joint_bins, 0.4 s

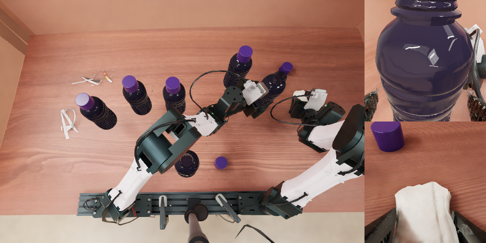R joints -34 120 38 51 -21 -13, 392 -453 16, 85 -16 -50, -18 -98 0, 55. L joints -50 138 81 46 15 3, 380 -258 113, 42 -89 -17, -90 -43 0, 91. Camera 58 28 787, 31 1 -95, -2 -100 -2

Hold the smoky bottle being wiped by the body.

128 127 128 128 129 127 113 127 138 141 129 127 128 255
